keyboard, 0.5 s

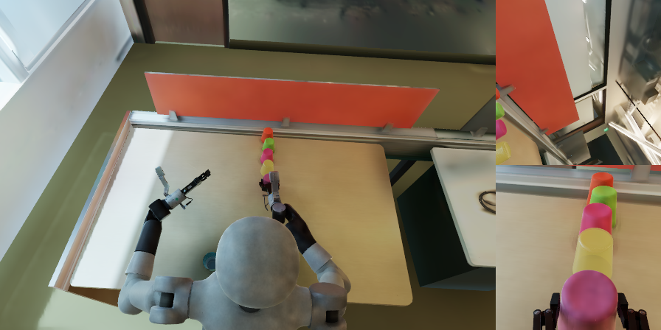R 141 1255 712, -9 42 90, 99 -1 11, 62. L -153 1071 641, 76 -19 62, 9 -91 -39, 69. Camera 1344, 2 84 54, 100 -3 0

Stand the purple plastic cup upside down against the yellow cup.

R> a1 f23 w26 x16
